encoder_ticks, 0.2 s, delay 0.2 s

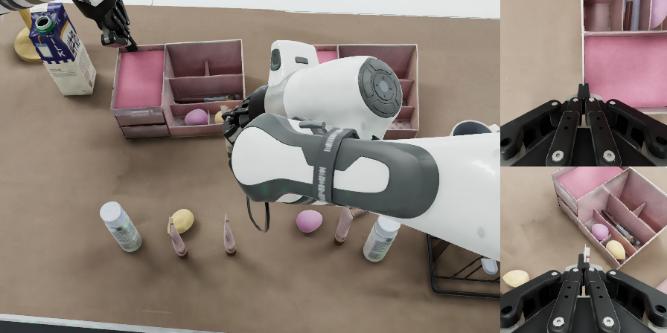R joints 35 8 14 -124 43 173 -51, 479 104 186, 36 60 -71, 86 -51 0, 2. L joints 7 29 -14 -87 -9 117 85, 702 345 114, 3 -26 -96, -99 -12 0, 3. Camera -5 -3 863, 50 8 -86, 9 -99 -4
2449,2134,2203,637,2543,4019,1465,2,2132,2376,1887,1056,1941,3384,3018,3

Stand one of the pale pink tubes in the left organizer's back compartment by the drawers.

2552,2230,2072,774,2325,3998,1720,0,2132,2376,1887,1056,1941,3384,3018,0
